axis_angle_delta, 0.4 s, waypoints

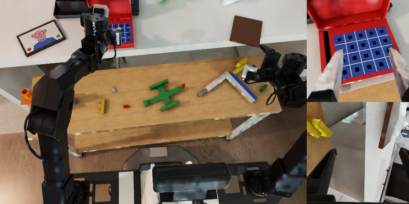R 460 -386 -3, 90 10 -43, 43 0 90, 88. L 554 178 91, 88 -14 -46, -16 -99 -1, 60. Camera 6 55 705, 38 -3 -93, -6 -100 0

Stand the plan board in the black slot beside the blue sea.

right position: 2.1 -5.4 0.4; rotation: 0.42 -0.59 0.69 26.9; gripper: 3.4
left position: 0.0 0.0 0.0; rotation: 0.71 0.47 0.52 0.1; gripper: 6.0
